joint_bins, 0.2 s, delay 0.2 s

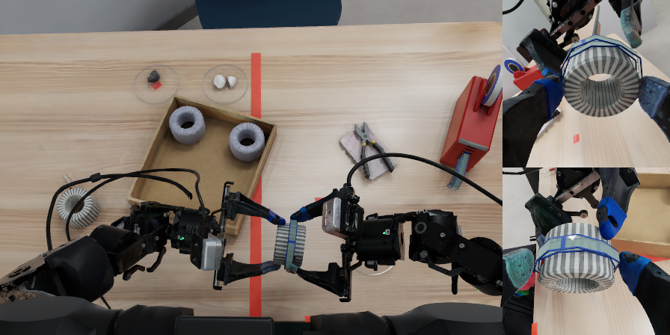R joints 21 59 -68 90 25 37 21, 184 -48 147, 6 92 -40, 99 -11 -11, 71. L joints -24 -26 67 55 25 -12 -70, 185 -27 137, -13 -99 -1, -84 11 -54, 62. Camera -1 -11 865, 39 3 -92, 2 -100 -3

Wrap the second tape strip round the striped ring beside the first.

128 124 127 121 125 129 131 208 128 128 128 128 128 128 128 127
